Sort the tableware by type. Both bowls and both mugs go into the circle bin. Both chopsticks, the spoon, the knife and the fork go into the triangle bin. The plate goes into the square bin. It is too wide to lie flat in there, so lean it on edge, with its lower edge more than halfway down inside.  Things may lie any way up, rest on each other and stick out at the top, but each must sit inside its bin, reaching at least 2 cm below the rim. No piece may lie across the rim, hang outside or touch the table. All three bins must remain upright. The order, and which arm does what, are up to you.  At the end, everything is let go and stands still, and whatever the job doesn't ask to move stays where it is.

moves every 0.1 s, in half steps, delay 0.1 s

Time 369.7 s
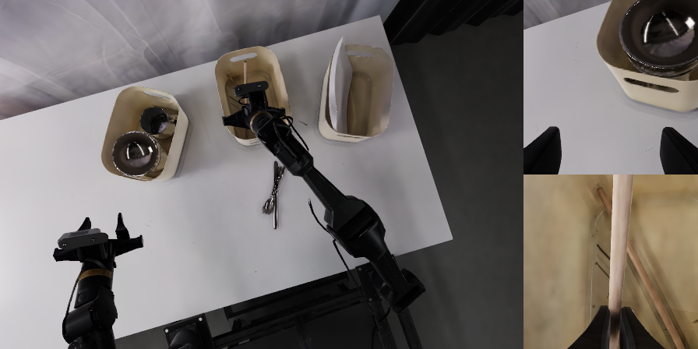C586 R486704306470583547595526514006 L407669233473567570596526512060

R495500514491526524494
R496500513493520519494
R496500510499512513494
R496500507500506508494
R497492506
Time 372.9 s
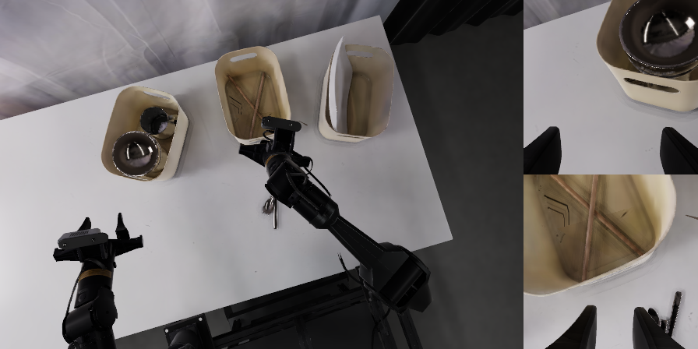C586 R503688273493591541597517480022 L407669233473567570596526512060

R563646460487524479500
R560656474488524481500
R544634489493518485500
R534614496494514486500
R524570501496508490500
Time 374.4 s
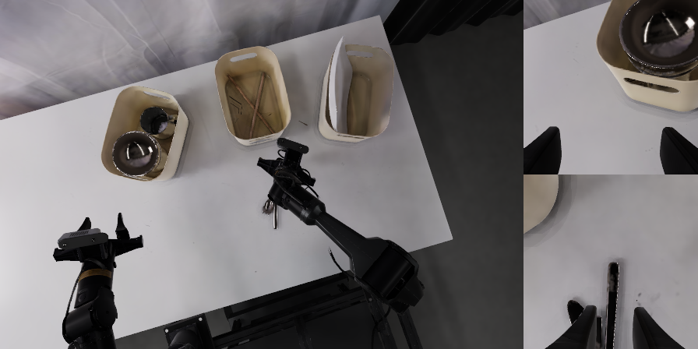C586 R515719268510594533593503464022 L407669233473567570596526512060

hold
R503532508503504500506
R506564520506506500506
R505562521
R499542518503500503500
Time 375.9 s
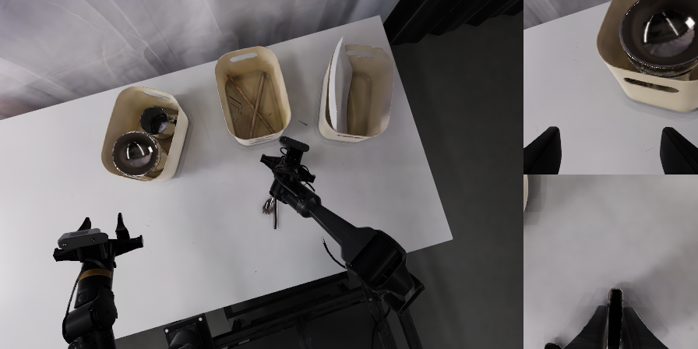C586 R518729272513593535592502461008 L407669233473567570596526512060

R491514497497498503492
R491514497499498501492
R491514497
R493512499
R493512499
R491512497
R491512497
R493512499
R491512497
R491512497
R493512499
R491512497
R493512499
R493512499
R491512497
R493472496500496503492
R494430497
R497378492504488501492
R500328489509482503492
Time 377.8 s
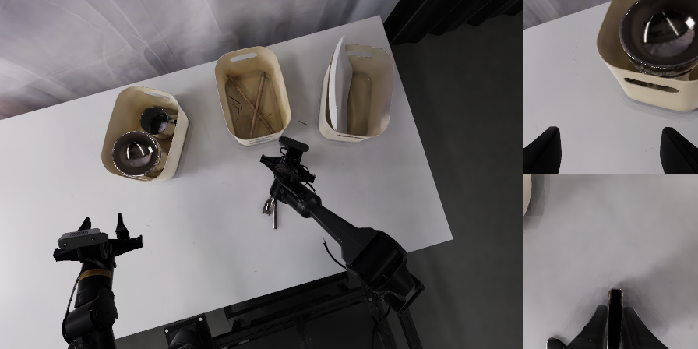C586 R517725271512593534593501463008 L407669233473567570596526512060

R498300496517472502492
R496296499521464504492
R486316517523462505492
R475334535523460505492
R462346563524456506492
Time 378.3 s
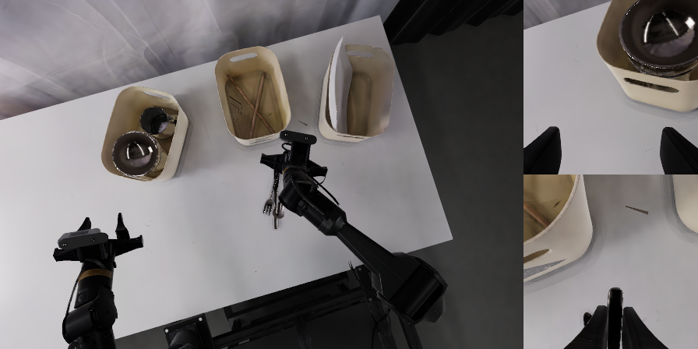C586 R515692274501588547599507486008 L407669233473567570596526512060

R456348587528452508492
R449360609536450509492
R444378617540450507492
R432394623547450509492
R427398624551450510492
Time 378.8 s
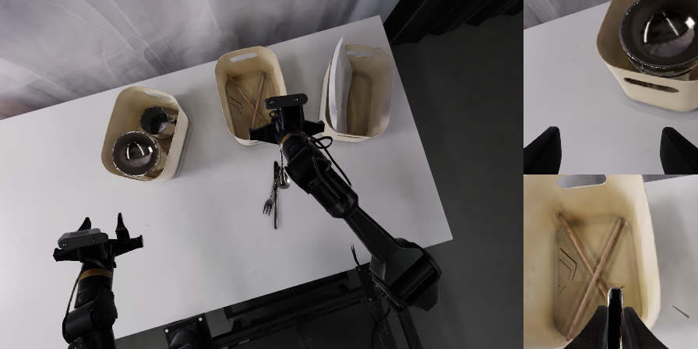C586 R503670298478575562597511520008 L407669233473567570596526512060

R427400618557452513492
R429400612558452514492
R439420588551460513492
R449440565543464510492
R456476538530470506492
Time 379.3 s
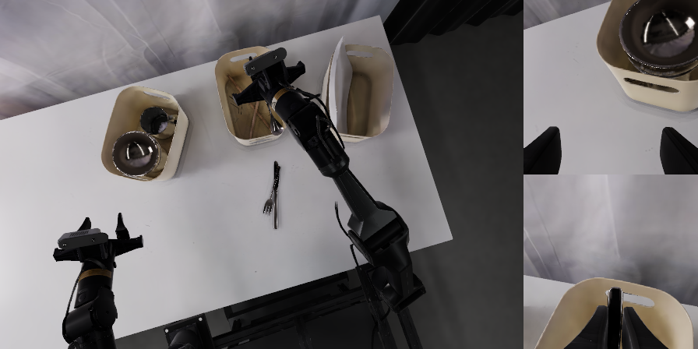C586 R490662321453551572586506551008 L407669233473567570596526512060

R460498525524474504492
R458536512513474498492
R456564508507474496492
R463600495498472487492
R469620487494472483492
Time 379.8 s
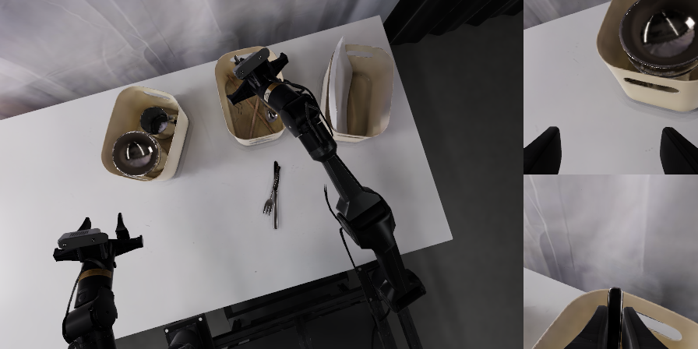C586 R481680325443551564575501566008 L407669233473567570596526512060

R480614481494476480492
R487604479494478480492
R493566485498484487492
R494536489503488494492
R493506496506494500492
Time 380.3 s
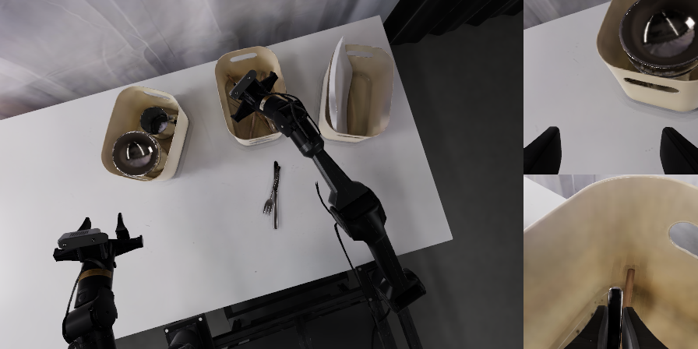C586 R480708321444565552565497576008 L407669233473567570596526512060

R493488502507496504492
R493474502506498506492
R493470499506498506492
R493468499504498504515
R493466499504498504515
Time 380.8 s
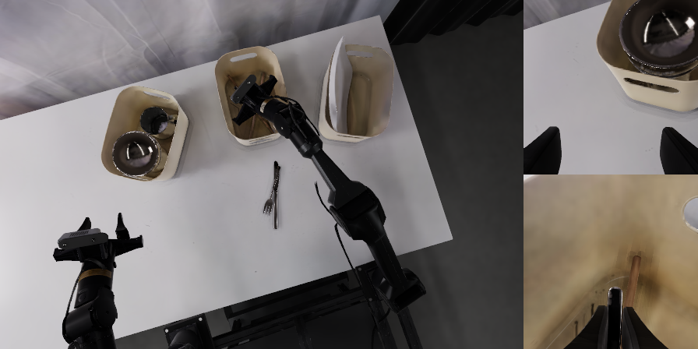C586 R480711321443564552565496576011 L407669233473567570596526512060

R493464499504498504512
R493464499504498504500
R493466499
R494468497
R496472499
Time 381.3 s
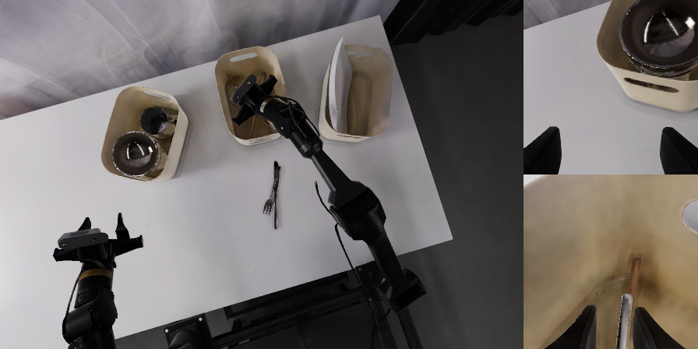C586 R480709321443563553565496576022 L407669233473567570596527512060

R496482499
R499496499
hold
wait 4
R504470476493502499500
R510440454489504497500
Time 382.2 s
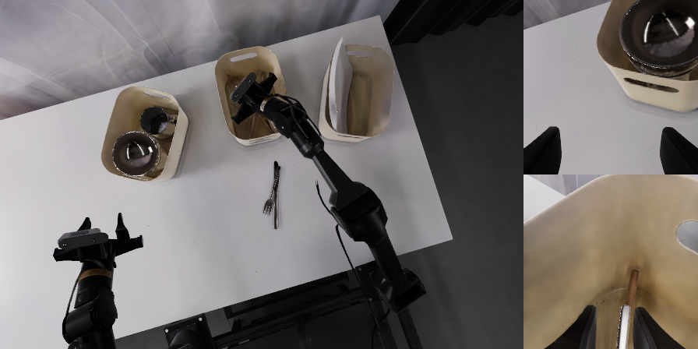C586 R480706321442562553564496576022 L407669233473567570596526512060

R519412422476518494500
R524398402467528491500
R545406386459544491500
R568422379454554490500
R582450376454560490495
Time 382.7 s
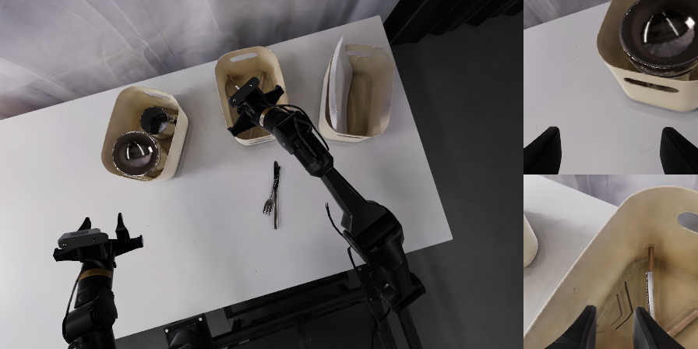C586 R485684300454575547578509562022 L407669233473567570596527512060

R587470376454562490495
R574500391460556490500
R557522408466550490500
R546552428470546488500
R542572438470546488500
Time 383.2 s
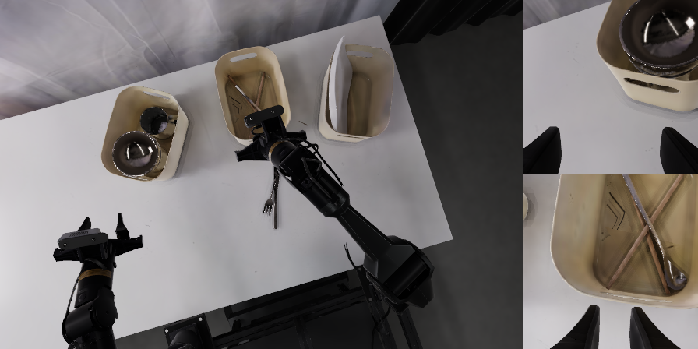C586 R497681278474589538595516527018 L407669233473567570596527512060

R545610438466554484500
R549638434461562483500
R551652438461564483500
R549658442463562481500
R538634457471550484500
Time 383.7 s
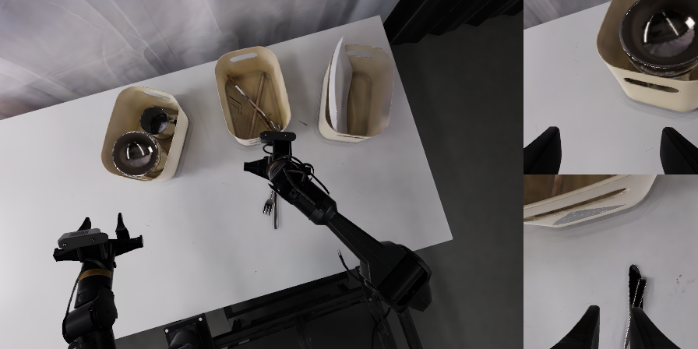C586 R506705264495598520599508485018 L407669233473567570596527512060

R526608467477542489500
R512566481489526495500
R505538491494514497500
R503522497497506497500
R503516497
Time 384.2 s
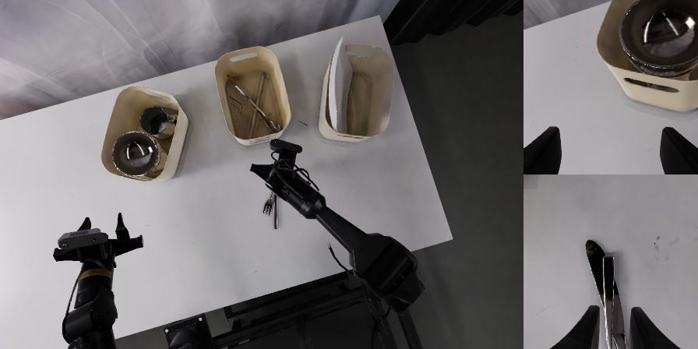C586 R509716260502599512595502468018 L407669233473567570596527512060

R504516498
R504516498
R503514500
R501508499
hold
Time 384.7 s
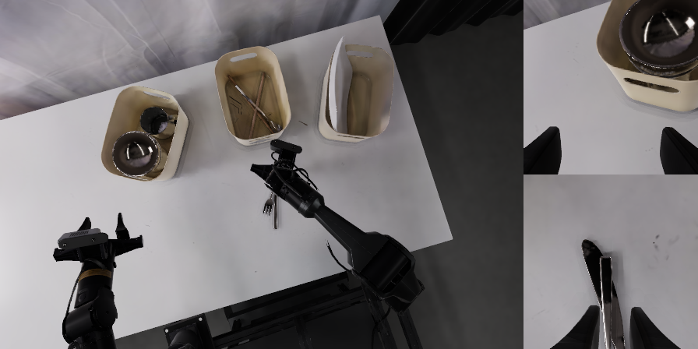C586 R509718260503599510594501467018 L407669233473567570596527512060

hold
hold
R500512514508494497500
R501526525515488495500
R502544530515488495500
R504556528513490495500
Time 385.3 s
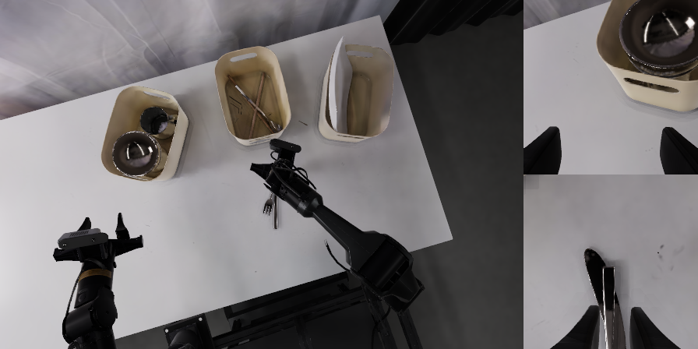C586 R509721262503599516595501470018 L407669233473567570596527512060

R503546517506494497500
R503534508501498499500
R503520506
R504516507
R506516506
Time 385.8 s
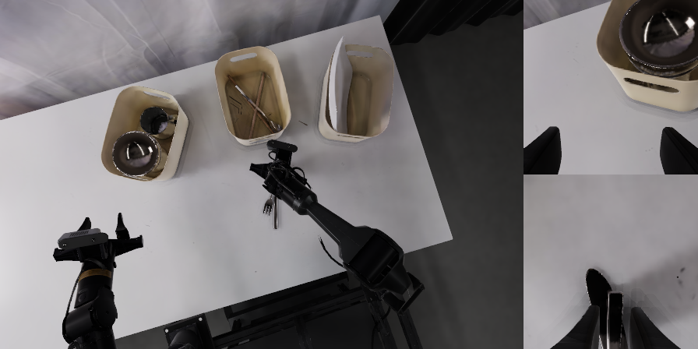C586 R509729264504598517596501473018 L407669233473567570596527512060

R506518506
R507518504
R509516503
R510516501500500497481
R510516501500500497481
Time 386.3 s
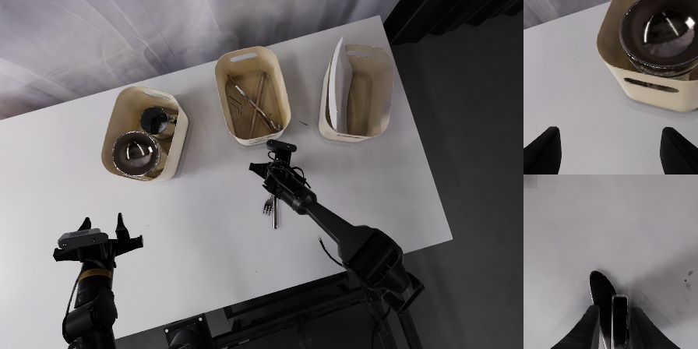C586 R508729264502598519596503473009 L407669233473567570596527512060

R511516500498500496491
R513516498498500496491
R513516498498500496491
R511516500
R511516500
R511514500
R513514498
R513516498
R510514498
R510514498
R511514497
R511514497
R511514497
R511514497
R511514497
R511514497
R511474497500500497491
R510436496501498499491
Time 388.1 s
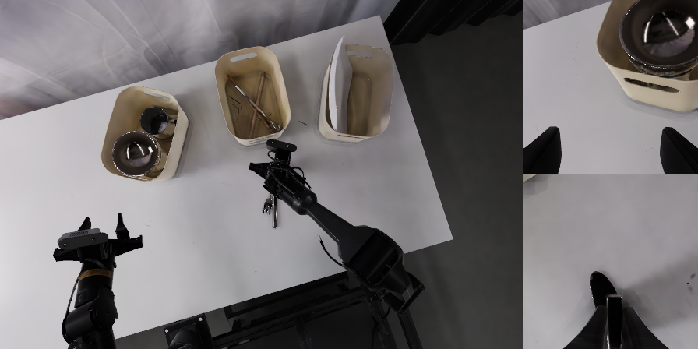C586 R508729265502598519596504473009 L407669233473567570596527512060

R507386493510492501491
R498340490521486507491
R484318502534476513491
R478320509539472517491
R471336536536470517491
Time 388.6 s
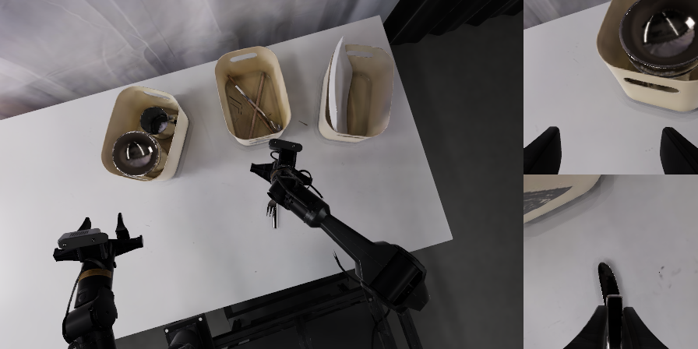C586 R508706264497595531598510481009 L407669233473567570596527512060

R468346557532472519491
R467348590530474520491
R470344610532474522491
R469354617533474523491
R466370617533474523491
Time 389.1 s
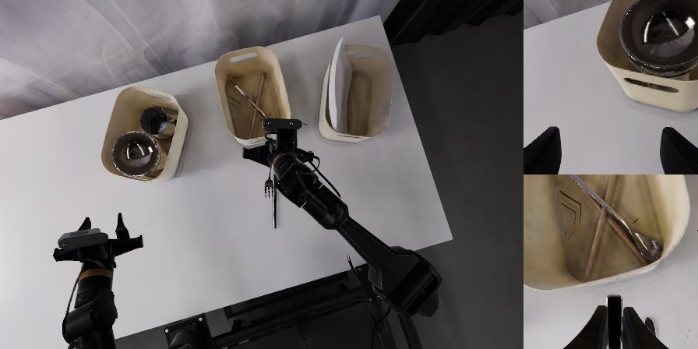C586 R501680283478585548597524502009 L407669233473567570596527512060

R461384620537474524491
R457388624543472527491
R455398620547472526491
R455406617550470523491
R459432596546472519491
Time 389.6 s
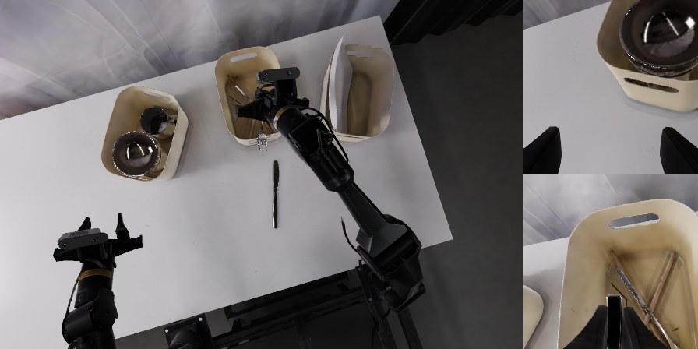C586 R493666309459567561591533525009 L407669233473567570596527512060

R462452575539474515491
R464478549528476508491
R464494532524476504492
R461526512517472497492
R456550503514470491492
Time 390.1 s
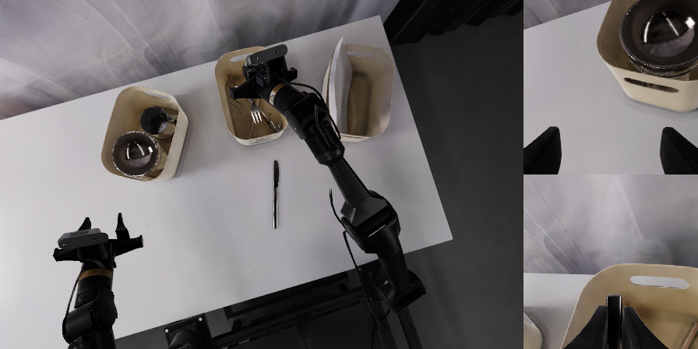C586 R486673320447558562585529545009 L407669233473567570596527512060

R457584490507466484491
R461610480502464477491
R468608473501466479492
R475592471501468482491
R481554479504476490491
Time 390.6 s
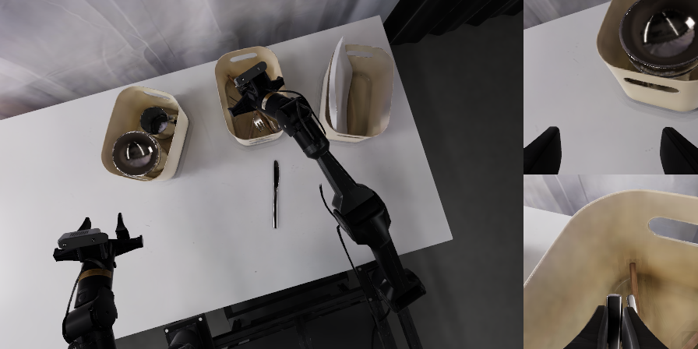C586 R482702317446570547577518561009 L407669233473567570596527512060

R483522486506484497491
R484496496507492504491
R484482502507496507492
R484472502509498508492
R484470502507498507492
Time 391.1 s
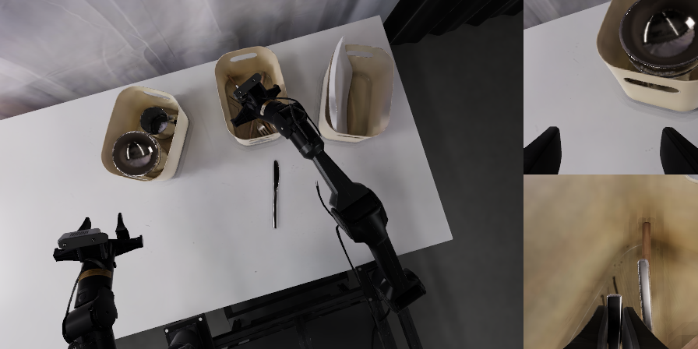C586 R482711315446572544574515566009 L407669233473567570596527512060

R486464500507498507515
R486460500507496507515
R486460500507496507512
R486460500507496507500
R487462502506498506500
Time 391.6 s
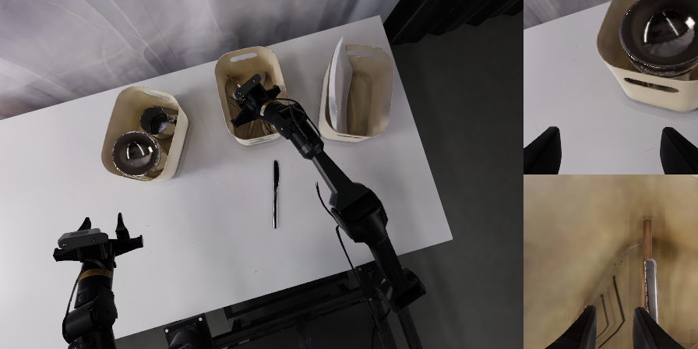C586 R481711315446572544573515566022 L407669233473567570596527512060

R490466502506498506500
R493470502
R497484500
R500494500
hold
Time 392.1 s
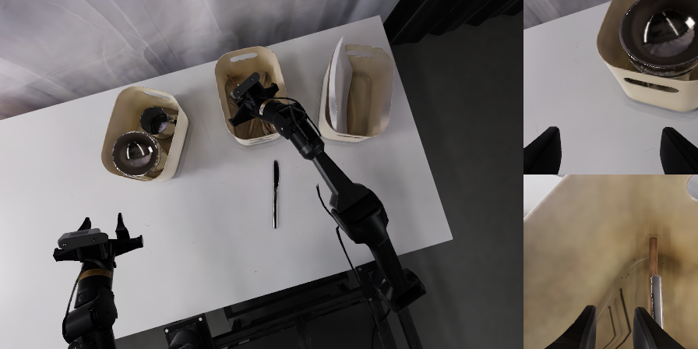C586 R480707315444569545572515567022 L407669233473567570596527512060

hold
hold
hold
hold
hold
hold
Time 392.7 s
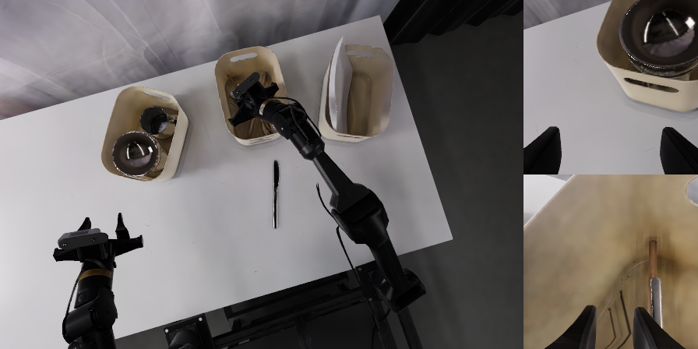C586 R480707315443569545572515567022 L407669233473567570596527512060

hold
hold
hold
R507466479496502496500
R513434454491504495500
R519408416484512488500
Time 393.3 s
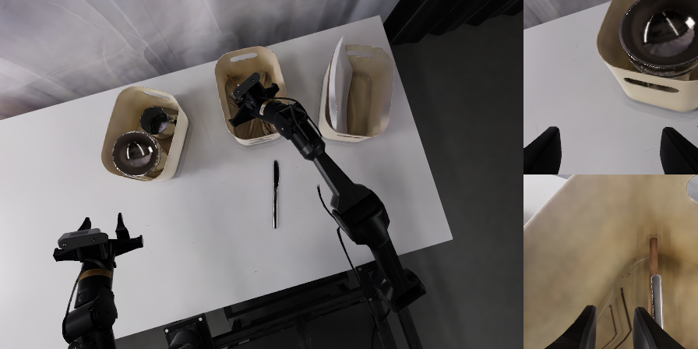C586 R481703313444570544573516566022 L407669233473567570596527512060

R525396389478518482500
R539404374473524479508
R558412373470528480508
R564446389470526482500
R564474406470524485500
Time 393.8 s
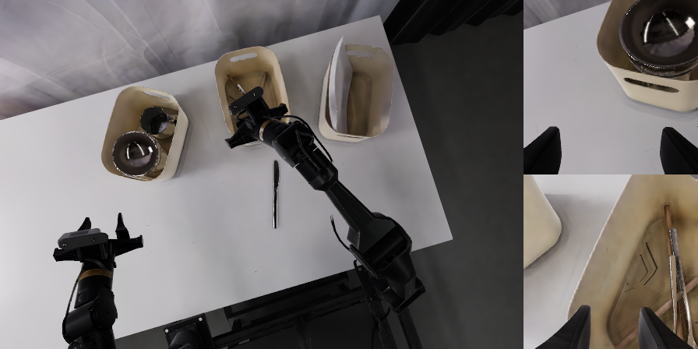C586 R487680289457581539583518553030 L407669233473567570596527512060

R554516417471524484500
R547544418470524482500
R547580410465530478500
R547606396461534474500
R549628390458538471500
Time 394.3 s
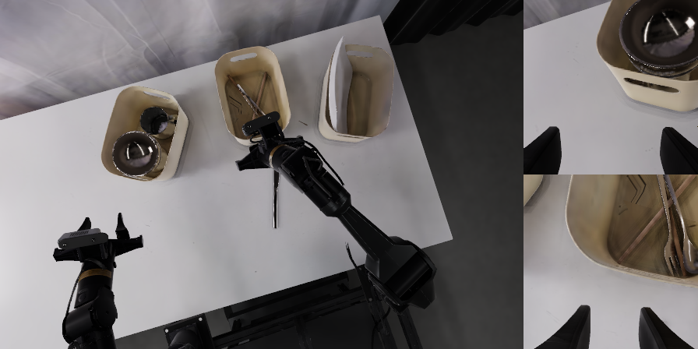C586 R496687271471592526592519534030 L407669233473567570596527512060

R554638391458538471500
R552634395461538471500
R550626401464538474500
R536602421473532479500
R527588434477528484500
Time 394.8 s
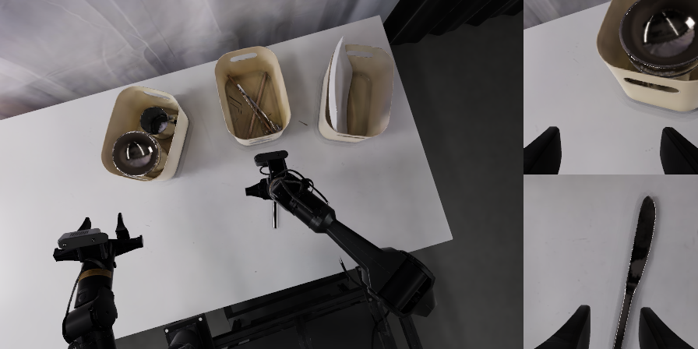C586 R505712249492600506599507508030 L407669233473567570596527512060

R516558460486518489500
R511536480491510492500
R507520493494506494500
R506516497496504496500
R506516497497504494500
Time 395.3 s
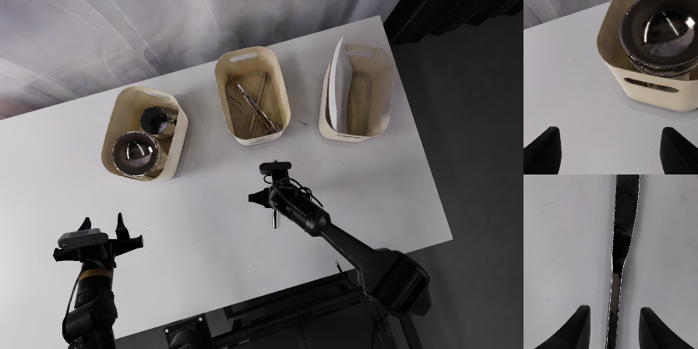C586 R507717244495600501600505501030 L407669233473567570596527512060

R506516497497502494500
R506512497
R504506498
R504502498
hold
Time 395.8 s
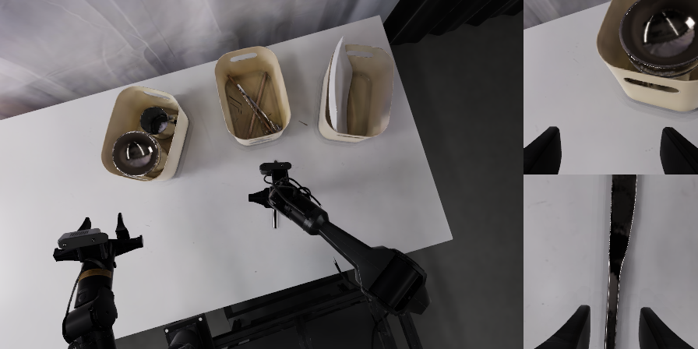C586 R507719244496600500600504500030 L407669233473567570596527512060

hold
R500508506489500503500
R502516513480500506500
R502528516475500509500
R502536513475500509500
R499538504486500506500
R497536497
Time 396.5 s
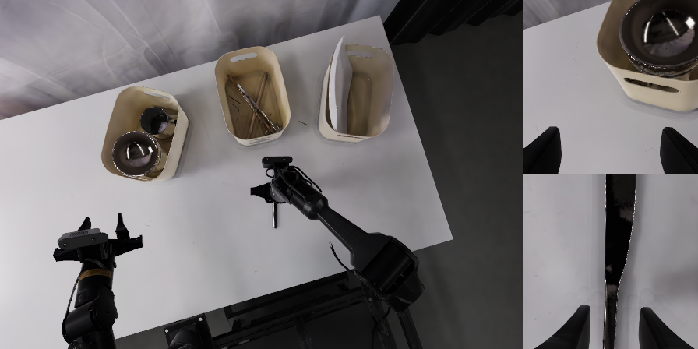C586 R508725245493599486600506498030 L407669233473567570596527512060

R494526497
R494520497
R494516497
R496516496
R497512497
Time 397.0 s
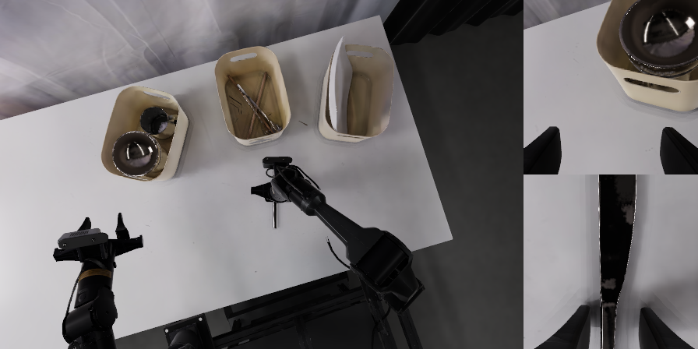C586 R508729245493599486600506497030 L407669233473567570596527512060

R497510497
R499510499501498501469
R497510497501498501469
R499510499501498501483
R499510499501498501486
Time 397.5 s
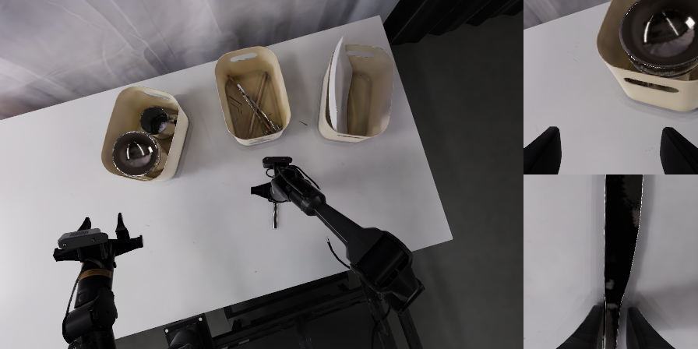C586 R508729245493599486600507497014 L407669233473567570596527512060

R499510499500498500486
R499510499500498500486
R499510499
R500508497
R500508497
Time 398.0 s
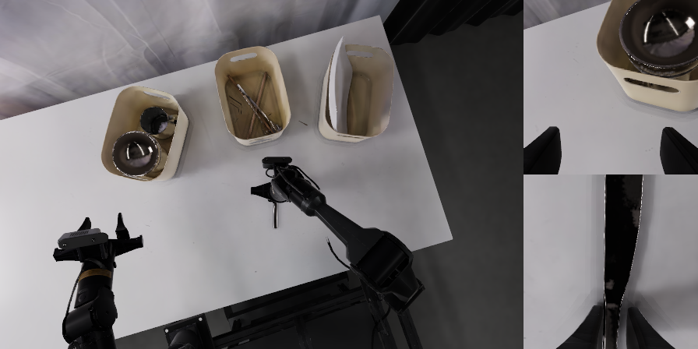C586 R507729245493599487600507498014 L407669233473567570596527512060

R500508497
R500508497
R500508497
R500508497
R500508497
R500508497
R500508497
R500508497
R500508497
R500508497
R500466497501500501490
R497424497504500501490
R497370497516498507490
R496322499527498512490
R492308517540498519490
R491314533544498523490
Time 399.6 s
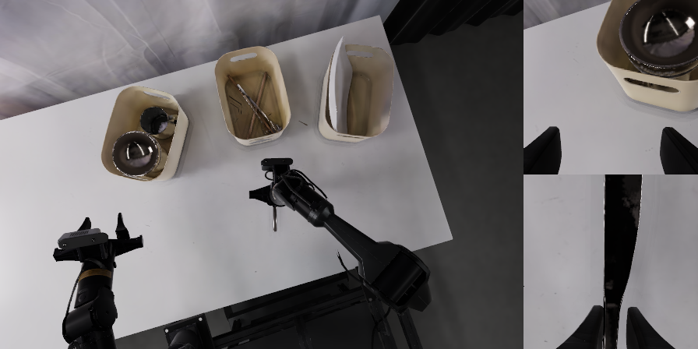C586 R505709245487599497599513502014 L407669233473567570596527512060

R487336563543498524490
R487350587540498522490
R483360619540498524490
R484366642542496523490
R483384655542494523490
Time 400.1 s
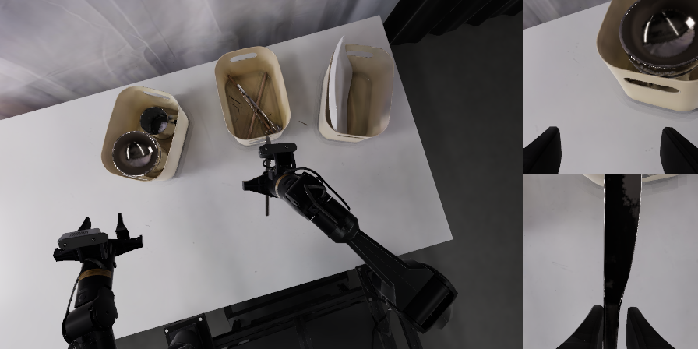C586 R499683262469592523595529510014 L407669233473567570596527512060

R480398658540494522490
R480408658540494524490
R477410658540492527490
R478420645540490527490
R479432629539490526490
